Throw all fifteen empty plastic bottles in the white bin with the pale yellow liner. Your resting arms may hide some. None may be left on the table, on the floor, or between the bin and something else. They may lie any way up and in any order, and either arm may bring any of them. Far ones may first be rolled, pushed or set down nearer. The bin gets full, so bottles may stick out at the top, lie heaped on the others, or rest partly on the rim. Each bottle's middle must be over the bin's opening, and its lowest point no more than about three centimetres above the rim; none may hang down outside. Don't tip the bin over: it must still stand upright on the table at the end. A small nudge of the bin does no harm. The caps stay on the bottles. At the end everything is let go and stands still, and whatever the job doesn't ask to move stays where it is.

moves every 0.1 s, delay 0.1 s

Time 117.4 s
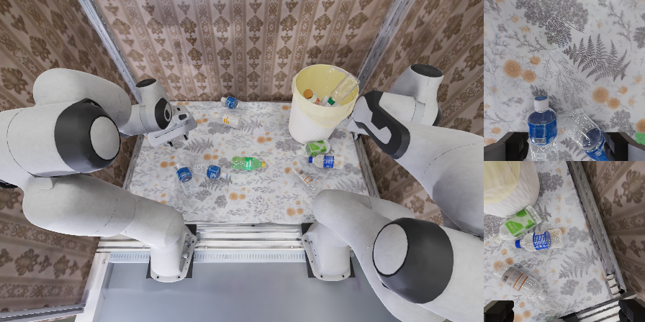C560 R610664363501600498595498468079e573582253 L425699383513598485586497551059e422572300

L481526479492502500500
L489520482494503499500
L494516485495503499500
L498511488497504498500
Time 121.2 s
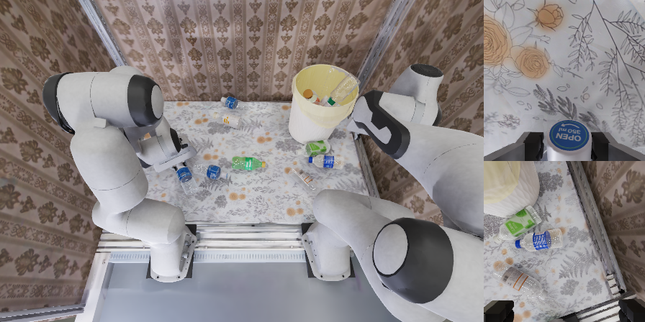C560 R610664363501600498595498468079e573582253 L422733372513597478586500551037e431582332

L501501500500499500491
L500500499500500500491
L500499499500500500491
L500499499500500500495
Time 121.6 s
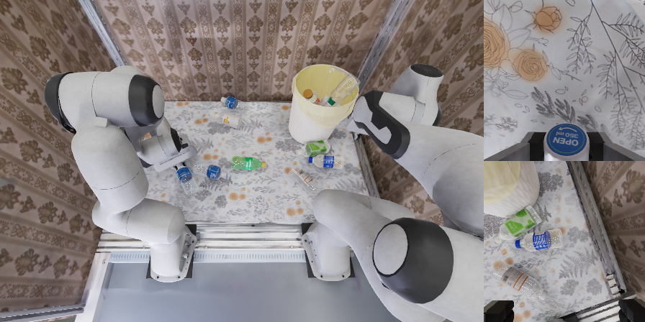C560 R610664363501600498595498468079e573582253 L422734373513597478586500551029e431583332

L500499499500500500495
L500499499500500500495
L500499499500500500506
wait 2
L500489501
L501478503501501500500
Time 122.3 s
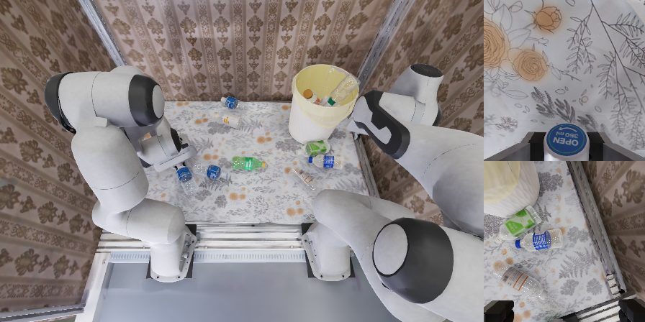C560 R610664363501600498595498468079e573582253 L422734373513597478586500551028e431582332

L506458508503503500500
L512439512505504499500
L525421517508506498500
L536410519509507497500
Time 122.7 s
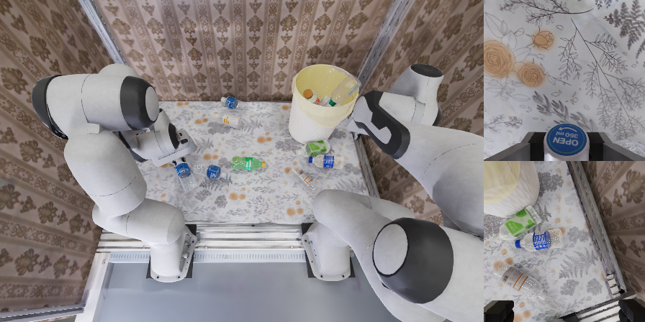C560 R610664363501600498595498468079e573582253 L422725377511597480588499547028e429579324

L546407519511508497500
L551408519512509497500
L555413520513510498500
L557418522513511498500
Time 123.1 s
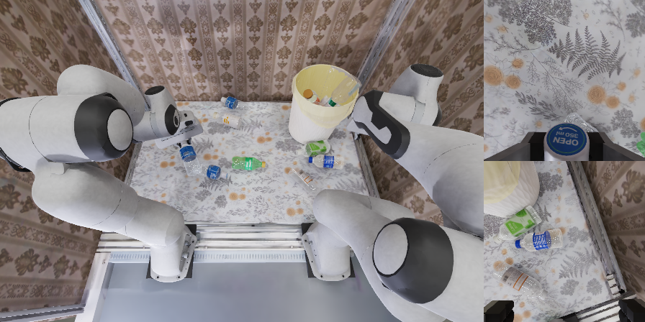C560 R610664363501600498595498468079e573582253 L435701386513599491592492538028e425572303

L559423523513512499500
L559427525513513499500
L560431526513513499500
L561433528514513499500
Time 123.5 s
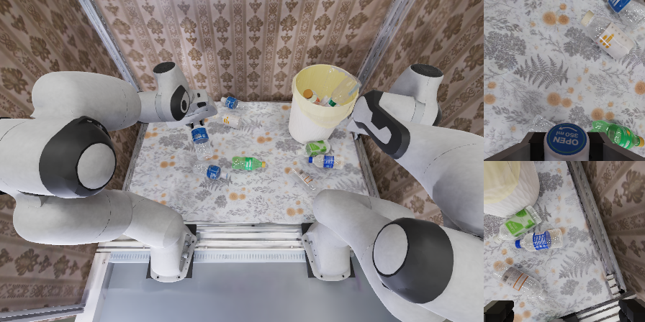C560 R610664363501600498595498468079e573582253 L453678395515599504596484523028e424571291

L562435529514514499500
L563436530515514499500
L565438531515515500500
L566440533516515500500
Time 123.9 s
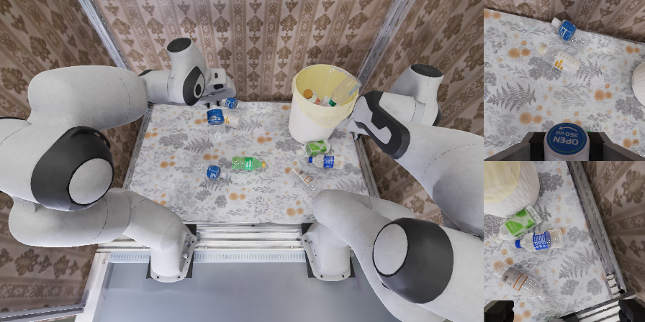C560 R610664363501600498595498468079e573582253 L472659404519597518598480506028e425571290

L568444536516516500500
L570447540517516499500
L572450543517516499500
L573451544517516499500
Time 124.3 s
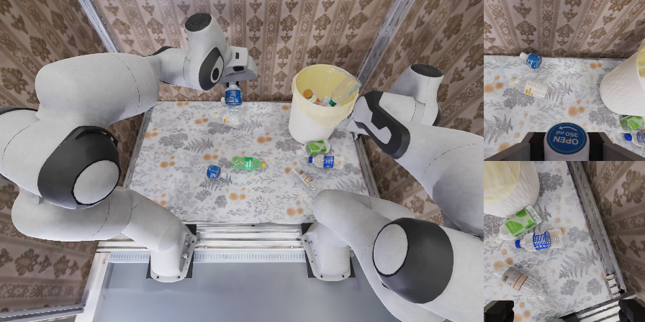C560 R610664363501600498595498468079e573582253 L492641413524592531597478488028e428571293

L576452545518516499500
L578453545518516499500
L580455546518516499500
L582457547517515499500
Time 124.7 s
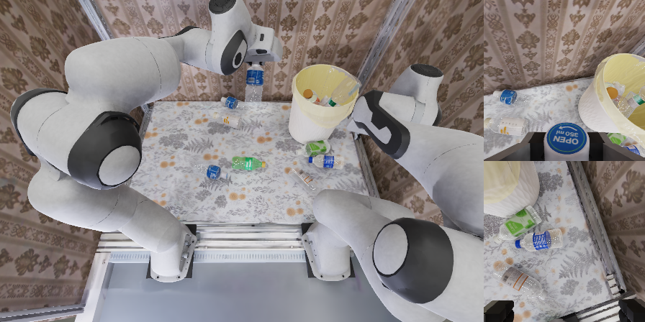C560 R610664363501600498595498468079e573582253 L513627424532585541593480468028e435573303

L585461548517515499500
L588465549517514499500
L592472549517514499500
L595478550517513499500
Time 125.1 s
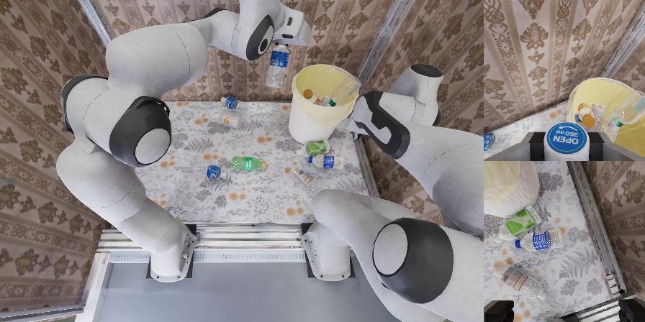C560 R610664363501600498595498468079e573582253 L536617435540578549587486452028e445578316

L597491550516513498500
L598500550516512498500
L595518547515511498500
L591532544515511497500
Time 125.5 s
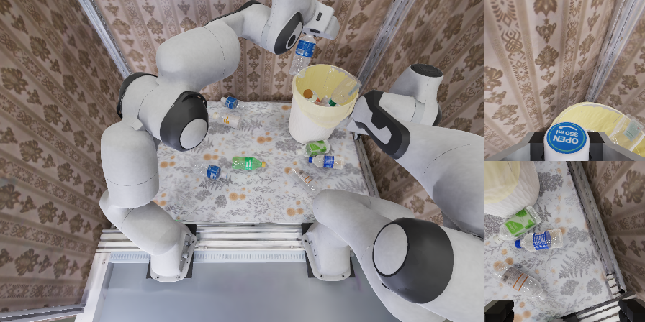C560 R610664363501600498595498468079e573582253 L565617448548570553579493439028e461594334

L577543537514509497500
L564546531513508496500
L546539523511505497500
L533533516510503497500
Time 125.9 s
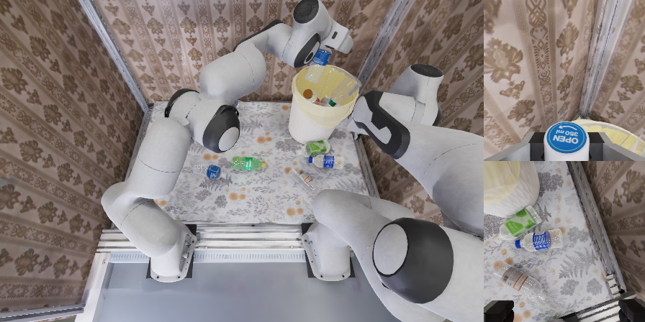C560 R610664363501600498595498468079e573582253 L583636457553566553573497432028e474616345

L522521509508502498500
L516512504507502498500
L512502500506501499500
L510496498506501499500
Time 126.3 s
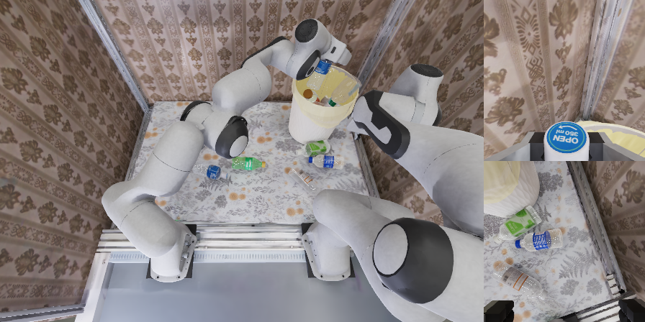C560 R610664363501600498595498468079e573582253 L586646460554564555573497431028e478627349

L509491497505501499540
L509489496505501500540
L509489496504501500538
L509489496504501500516
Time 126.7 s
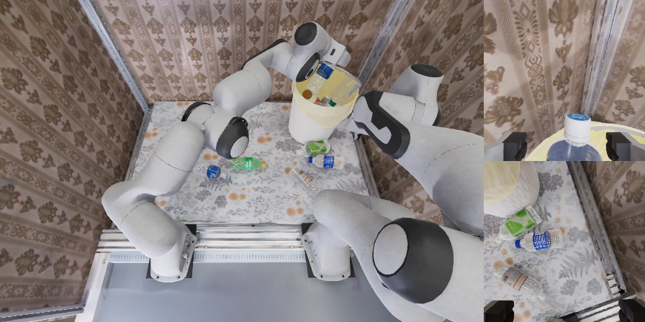C560 R610664363501600498595498468079e573582253 L587647460554563555573497431068e479628349

L508490496504501500500
L508491496504501500500
L507492496504501500500
L505494497
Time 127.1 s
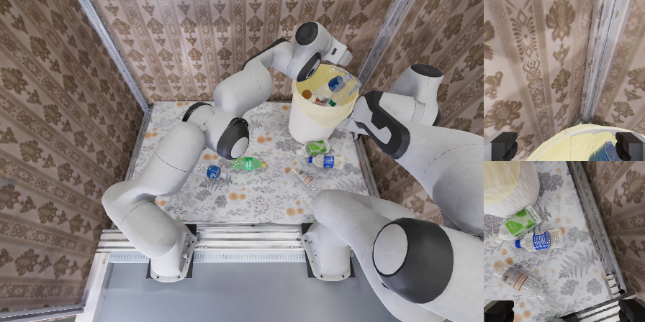C560 R610664363501600498595498468079e573582253 L588645459555562556572499431077e479629349

L502497500
hold
L498501502
L498501502
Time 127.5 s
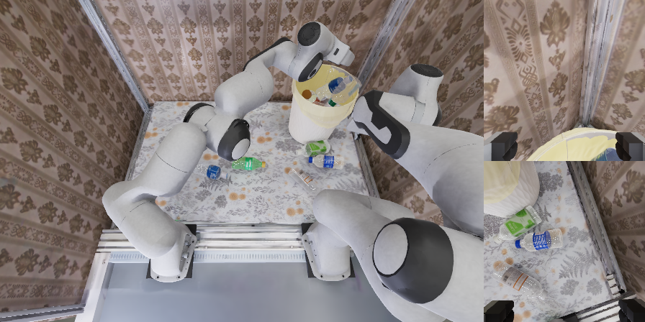C560 R610664363501600498595498468079e573582253 L589644459555561557572500430077e480629348

hold
hold
hold
R492504502499497500500 L491495496
R484508503499495500500 L482491492
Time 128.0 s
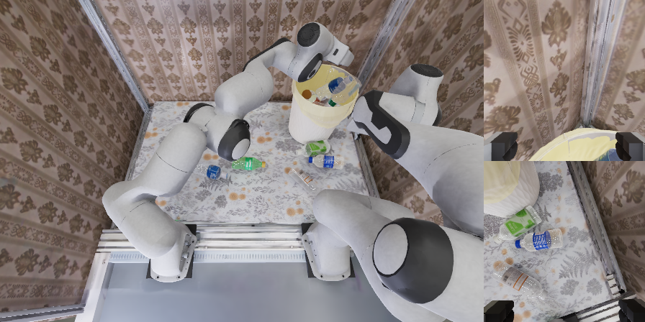C560 R610664363501600498595498468079e573582253 L589644459555560557572501430077e479629348

R470520506497488499500 L462485485
R458532507495481500500 L443479478497499502500
R448543509493473500500 L421473468496500503500
R445550511492467500500 L406473457494500505500
